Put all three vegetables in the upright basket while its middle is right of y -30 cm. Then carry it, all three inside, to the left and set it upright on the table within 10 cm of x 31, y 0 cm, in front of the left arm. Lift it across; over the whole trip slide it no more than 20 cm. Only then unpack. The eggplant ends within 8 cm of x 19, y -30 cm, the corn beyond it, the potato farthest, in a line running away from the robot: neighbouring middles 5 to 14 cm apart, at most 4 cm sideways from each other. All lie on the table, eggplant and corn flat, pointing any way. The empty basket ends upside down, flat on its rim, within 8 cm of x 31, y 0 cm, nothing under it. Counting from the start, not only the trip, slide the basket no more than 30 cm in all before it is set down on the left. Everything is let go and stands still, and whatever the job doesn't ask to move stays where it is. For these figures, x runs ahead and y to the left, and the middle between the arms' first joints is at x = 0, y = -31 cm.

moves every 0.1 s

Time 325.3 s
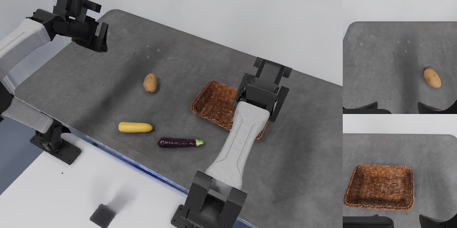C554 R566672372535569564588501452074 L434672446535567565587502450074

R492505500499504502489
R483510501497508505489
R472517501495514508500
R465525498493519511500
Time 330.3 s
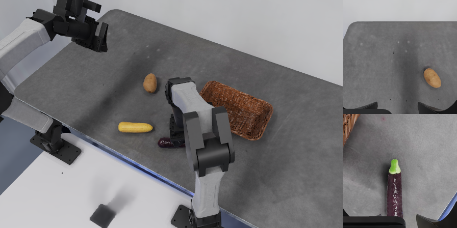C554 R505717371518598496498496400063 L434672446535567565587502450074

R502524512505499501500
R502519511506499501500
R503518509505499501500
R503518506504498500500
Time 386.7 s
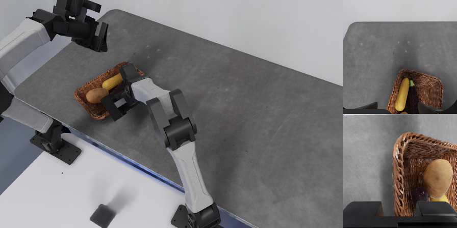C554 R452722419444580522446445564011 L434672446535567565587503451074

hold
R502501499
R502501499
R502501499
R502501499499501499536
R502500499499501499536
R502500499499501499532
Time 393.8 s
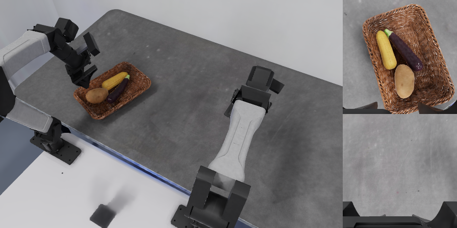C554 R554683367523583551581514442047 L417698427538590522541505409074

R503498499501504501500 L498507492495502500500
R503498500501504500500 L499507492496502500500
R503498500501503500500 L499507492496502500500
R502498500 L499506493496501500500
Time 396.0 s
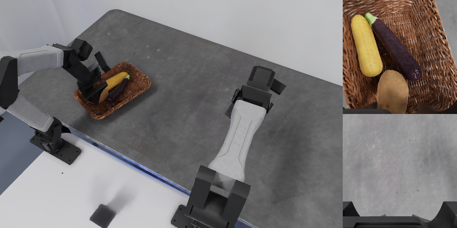C554 R555683366524583551579514440047 L423719423537592515545496411074

L506507515506498500500
L506506514506498500500
L506506514506498500500
L506505514506498500500
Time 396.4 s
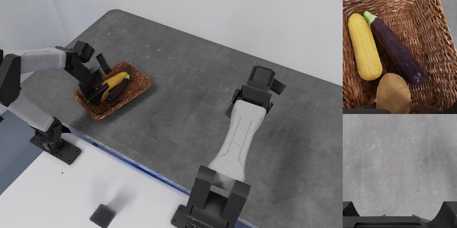C554 R555683366524583551579514440047 L423722424537592515545496411074

L505503513506498501500
L504500512506498501500
L504498512506498501500
L503498511506498500500
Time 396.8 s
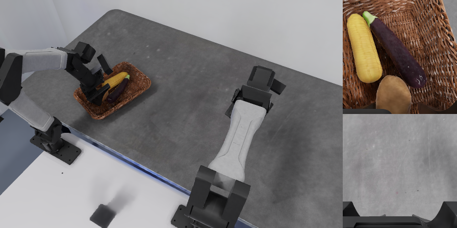C554 R555683366524583551579514440047 L424723424537591515545497411074

L502498511505498500500
L502498510505498501500
L502498509505498501500
L502498507504499500500
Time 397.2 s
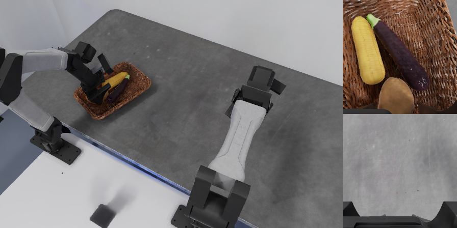C554 R555683366524583551579514440047 L424723426537591519546500411074

L501498505
L500499502
hold
hold
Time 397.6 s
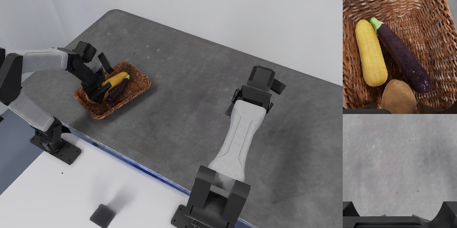C554 R555683367524583551579514440047 L425723427537591521546502411074

hold
L499500499499500500460
L499500499499500500460
L500499499499500500460
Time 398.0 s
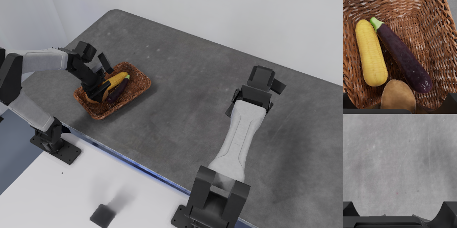C554 R555683367524583551579514440047 L425723427537591521546502411053

L500499499499500500460
L500499499499500500460
L500499499499500500460
L497487497
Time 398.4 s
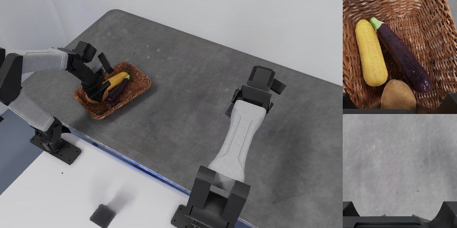C554 R555683367524583551579514440047 L425723427536591521546502411052

L494474495
L498453491500503500490
L505436491501505499490
L520442491502508499490
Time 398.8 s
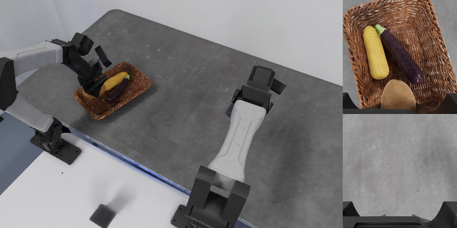C554 R555683367524583551579514440047 L425711426537590521545502411052

L531460487500511500490
L535478482497512502490
L536489484496509503490
L538494492497508503490
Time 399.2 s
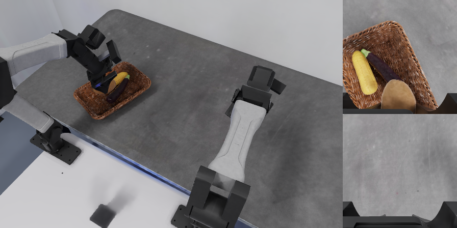C554 R555683367524583551579514440047 L436703422541590515532502405052

L541495495499508502490
L528495499500504501490
L530494501501504500490
L535494502502505499490
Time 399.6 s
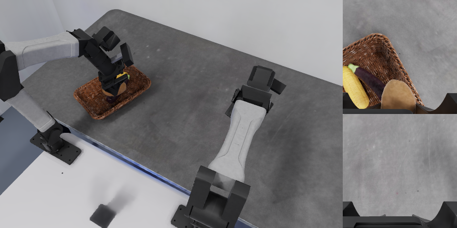C554 R555683367524583551579514440047 L447703420540591510523500403052

L545494502502508499490
L536495501502506499490
L537494503502506498490
L540493504503506498490
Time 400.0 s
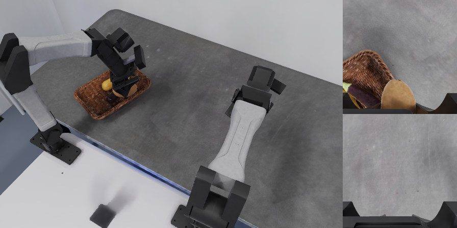C554 R555683367524583551579514440047 L458703419539592506515500401052

L549493503503508498490
L538495501502507498490
L536495501502507498490
L538495502502507498490
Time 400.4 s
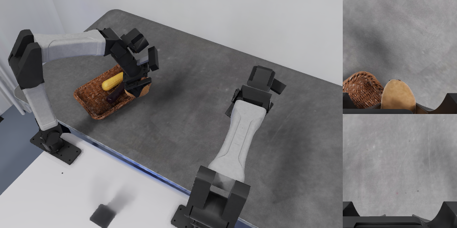C554 R555683367524583551579514440047 L468703418540591503507500400052

L547495501502509498490
L536496498501508499490
L534498496500508500490
L535498496500509501490
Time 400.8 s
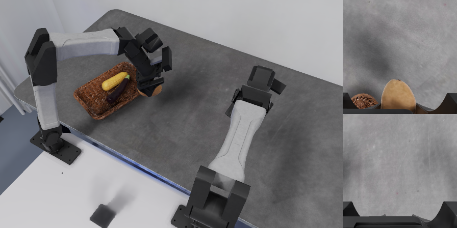C554 R555683367524583551579514440047 L480702418542591502501501400052

L543499497500511500490
L533500494500510500490
L530505492499510501490
L531509492499510502490
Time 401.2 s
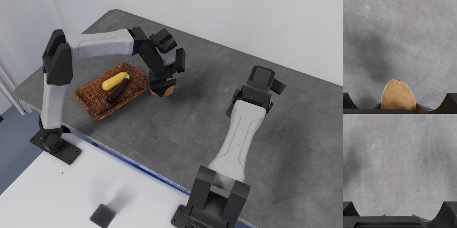C554 R555683366524583551579514440047 L493703418542591499493503400052

L541512493499512501490
L531511491499510501490
L525518490498509501490
L522524491498508501490
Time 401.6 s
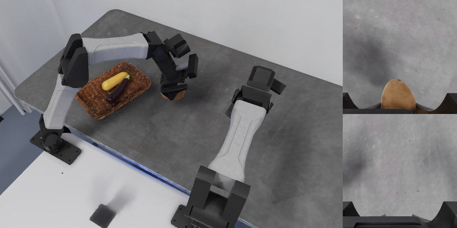C554 R555683366524583551579514440047 L503708417541591496486502401052

L527528493499507500490
L524524494499506499490
L522522494499506498490
L522516497500505495490
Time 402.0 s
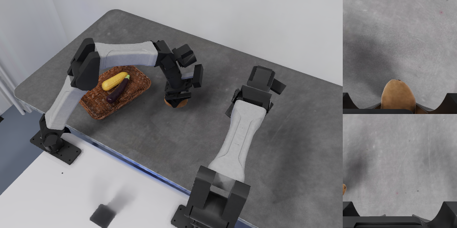C554 R555683366524583551579514440047 L505717415536593493483499401052

L523514500501504494490
L522514500501504494490
L519516498500504495490
L516516497500503496490
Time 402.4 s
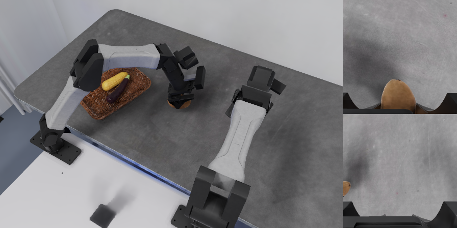C554 R555683366524583551579514440047 L509719416539592494483501402052

L514516496500503497490
L512517495499503498490
L510519494499503499490
L509520494499503499490
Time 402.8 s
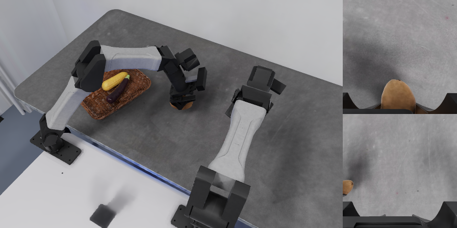C554 R555683366524583551579514440047 L511721416541591495482502402052

L507517495499503499490
L507514495
L506512496
L506511495
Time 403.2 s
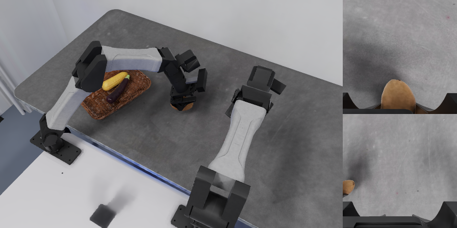C554 R555683366524583551579514440047 L511723416541591495482502402052

L505511495
L505512495
L504510495
L503507496
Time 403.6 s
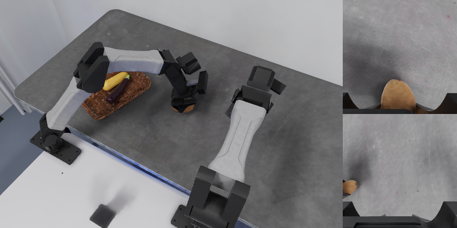C554 R555683366524583551579514440047 L512725415541591493481502402052

L501502498
L501498500
L501498501
L501497501
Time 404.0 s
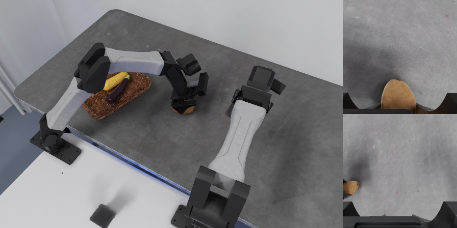C554 R555683366524583551579514440047 L513726414541591492479501402052

L500497501
L500497501
L500497501
L500497501
L500498501
L500498501
L500497501500499500522
L500497501500499500522
L500497501500499500521
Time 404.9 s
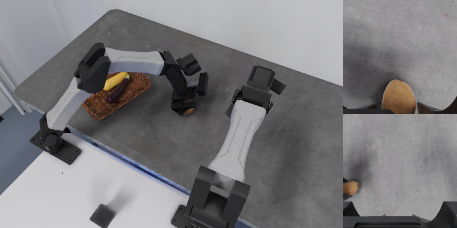C554 R555683366524583551579514440047 L513726414541591492479501402073

L500497501
L496484501
L492471502
L485450503
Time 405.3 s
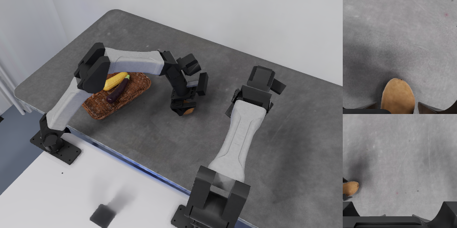C554 R555683366524583551579514440047 L512725414540591492479500402074

L480430503
L469420507501494499482
L473434507501494498482
L464443508500490500494
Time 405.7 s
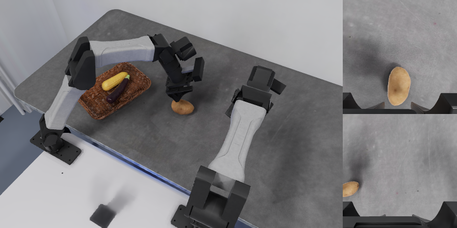C554 R555683366524583551579514440047 L507707415543590494482502402053

L459467508498483503508
L451482509497477505500
L446492510497473505500
L448495513499471505500
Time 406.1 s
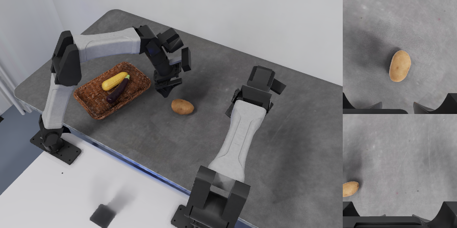C554 R555683366524583551579514440047 L494702416539592497500497400057

L454495516501470502500
L460493518503469500500
L461492518503469500500
L461492519503469500500
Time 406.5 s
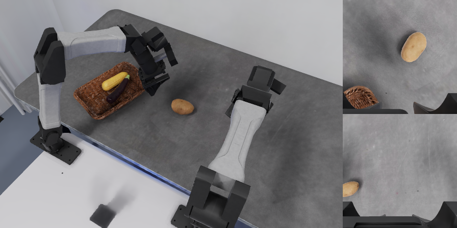C554 R555683366524583551579514440047 L480703419535594506527496404057

L461493519503469500500
L458495518503469500500
L458496517503469501500
L458496517503469501500
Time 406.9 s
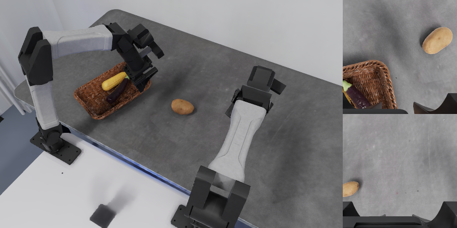C554 R555683366524583551579514440047 L467703423530594514552497415057

L458496517503469501500
L457497516502469501500
L469497512503477501500
L472497510503479501500
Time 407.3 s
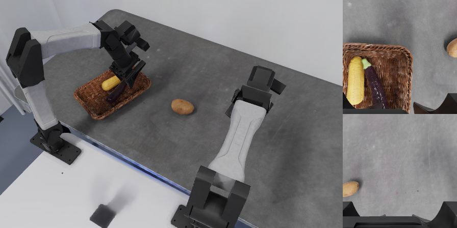C554 R555683366524583551579514440047 L457702427523595521572498431057

L473498508502481501500
L471499507501481502500
L476498508502485502500
L479497506502487502500
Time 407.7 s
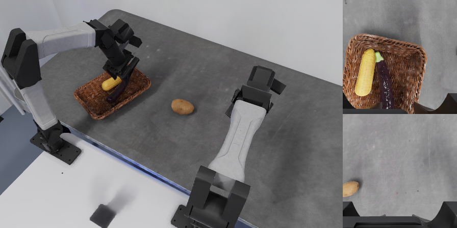C554 R555683366524583551579514440047 L452703429520595524581498441057

L479498502502488502500
L478499502501488502500
L478498503501488502500
L480498503501489502500
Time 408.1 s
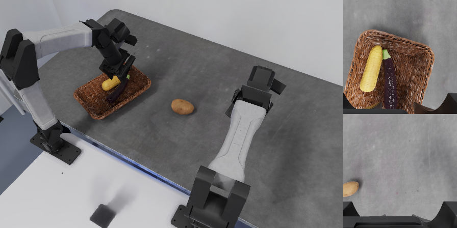C554 R555683366524583551579514440047 L448703430518595526586498448057

L481499501501490503500
L480499500501491503500
L481499500501491503500
L483499499501493503500
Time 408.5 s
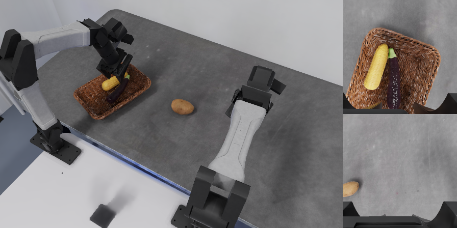C554 R555683366524583551579514440047 L446703431516595527588498453057

L486498498501494503500
L488499497501496503500
L488499497501496503500
L488498497501496503500
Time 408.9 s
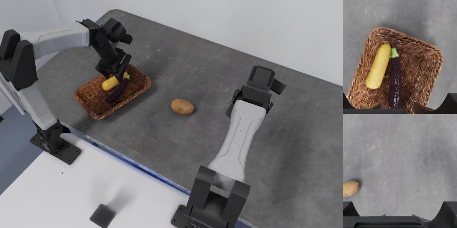C554 R555683366524583551579514440047 L445703431515595528589499455057

L490498498501497502500
L493499499
L495501499
L498502499
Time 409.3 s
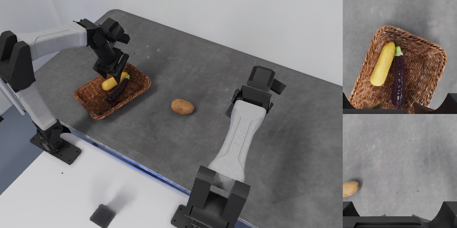C554 R555683366524583551579514440047 L443702431513595529590501457057

hold
hold
hold
L502510501
L503520503
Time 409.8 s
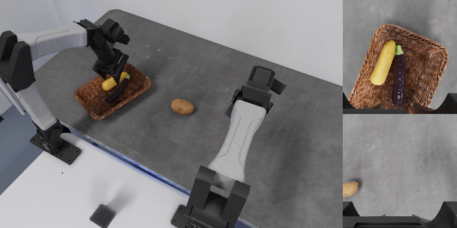C554 R555683366524583551579514440047 L442703430512595528590501457057

L505532506
L509536512501500498500
L512529515502500498500
L514528517502500497500
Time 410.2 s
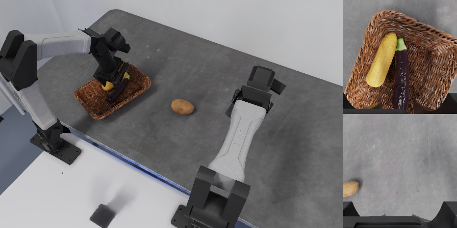C554 R555683366524583551579514440047 L441712429509596525591502458057

L514525517503501497500
L513525516503501497500
L511520513502501497500
L510517512502501497500
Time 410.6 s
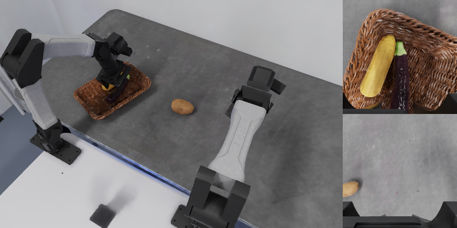C554 R555683366524583551579514440047 L442718431510596526591502458057

L510516512502501497500
L510517511502501498500
L509518510
L508517509
